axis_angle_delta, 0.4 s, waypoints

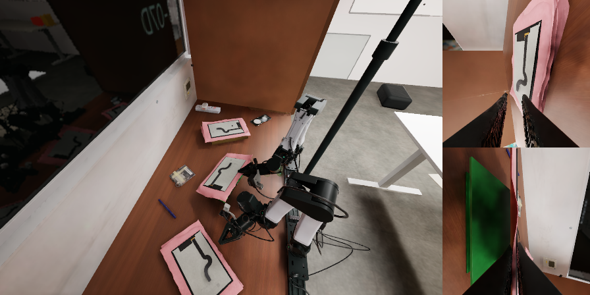R 272 -25 119, 93 8 -35, 36 -13 92, 5. L 296 292 79, 65 69 -32, -20 -25 -95, 21. Camera 257 492 835, 15 -67 -73, -98 -21 0

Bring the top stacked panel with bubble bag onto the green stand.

right position: -0.1 0.1 -1.2; rotation: -0.25 -0.30 0.92 0.2; gripper: 2.3
left position: -0.1 0.0 -0.1; rotation: -0.75 0.33 -0.58 0.4; gripper: 2.2
